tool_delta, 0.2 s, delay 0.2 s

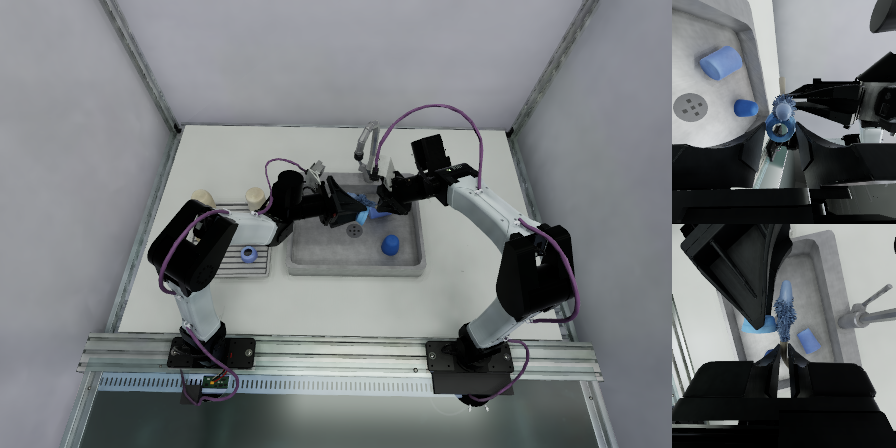R 116 774 503, -73 65 21, 24 -4 97, 11. L 60 775 489, 92 21 34, 25 -97 -8, 47. Camera 931, 1 86 50, 100 -1 0

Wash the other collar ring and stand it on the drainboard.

R481492494500497505489 L499500500500500500454
